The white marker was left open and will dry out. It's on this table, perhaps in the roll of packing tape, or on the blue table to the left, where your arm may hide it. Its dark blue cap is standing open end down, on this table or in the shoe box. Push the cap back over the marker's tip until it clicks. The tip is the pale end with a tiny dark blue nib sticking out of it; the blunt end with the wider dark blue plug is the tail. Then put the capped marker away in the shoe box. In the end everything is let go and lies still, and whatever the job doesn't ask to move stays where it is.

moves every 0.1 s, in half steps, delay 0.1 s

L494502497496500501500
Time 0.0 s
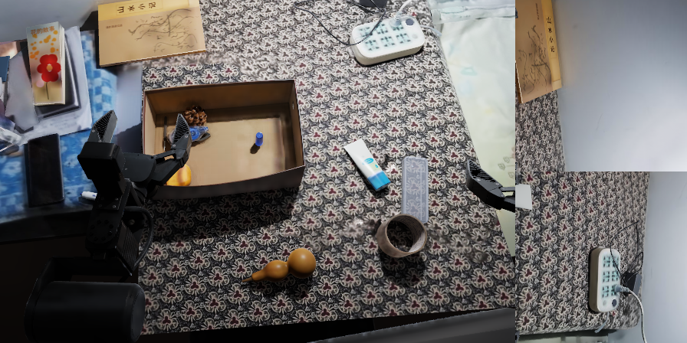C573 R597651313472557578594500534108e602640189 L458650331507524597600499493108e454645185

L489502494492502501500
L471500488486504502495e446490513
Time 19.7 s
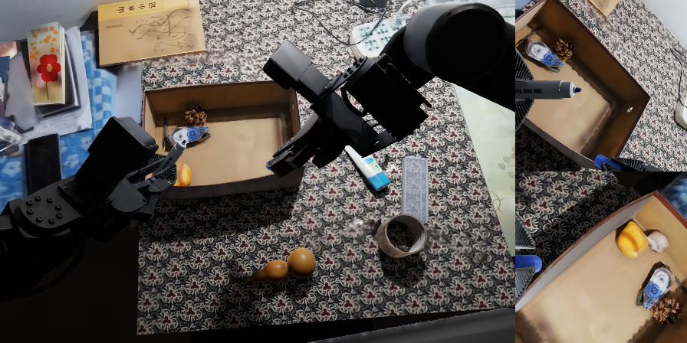C573 R510656305455589500554527580017e610595282 L472636297532577556571520432015e392574211

R500478454491530523490 L549538480510540499490
R503480452489530523490 L535556483510540501490
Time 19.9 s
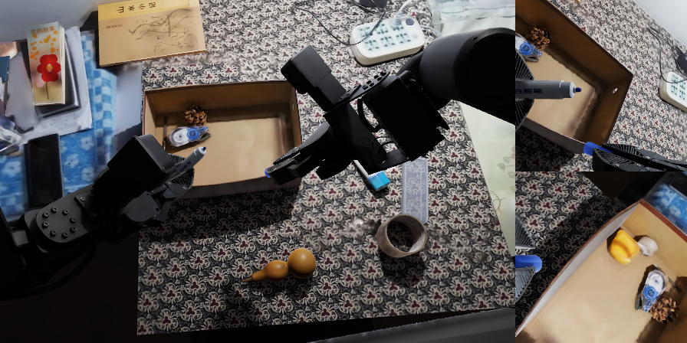C573 R510654301448585503560534572017e617597277 L478637297540573555560524424015e392574210

R502478454489530523490 L525568483510538499490
R500478454489530523490 L515582480506538499490
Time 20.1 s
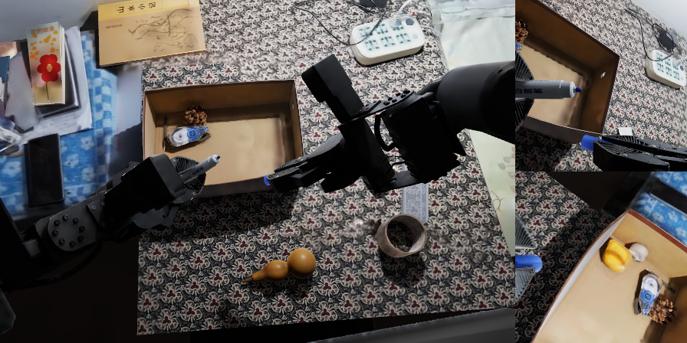C573 R510650296440580507565544562017e625600270 L482643297550569552545531416015e392574208

R503478452489530521490 L509588481506536501490
R501482452489528521490 L506584485506534501490
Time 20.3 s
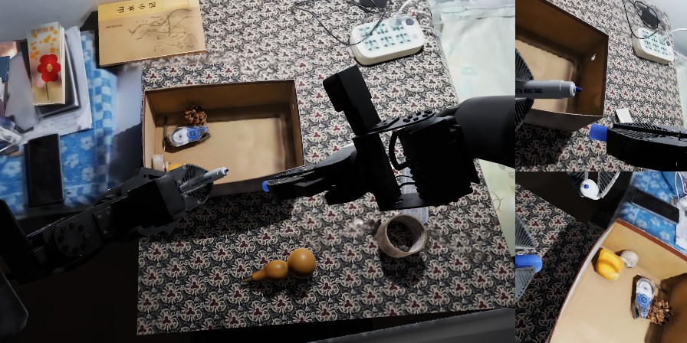C573 R510648292435575511568551552017e630602264 L483650296556567548532535412015e392576208

R498484453491528521490 L510580483506536499490
R493492463492522517490e523526451 L510566489506530501490
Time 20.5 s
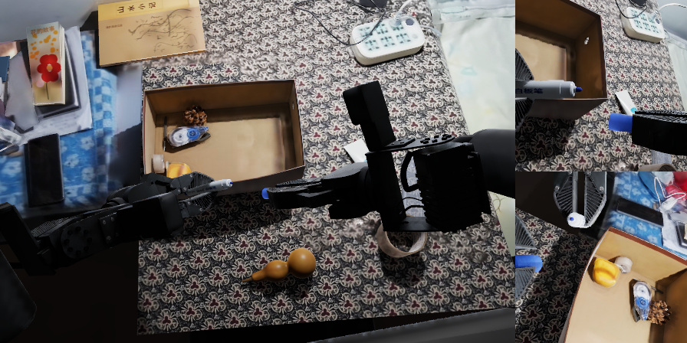C573 R509646288431570517569558544017e634603258 L485657295563565542520539410015e392580209

R488498466492516513490e511528463 L510556489506524501490
R486504482495512509490 L511534491504518501490
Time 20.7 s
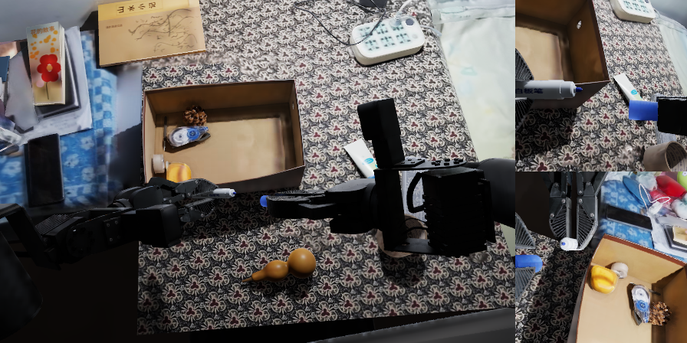C573 R509645286429568519569561539017e636605255 L486661294565565539514541410015e392582210

R486508486495508505490 L507526491500512500490
R489508494 L507512495
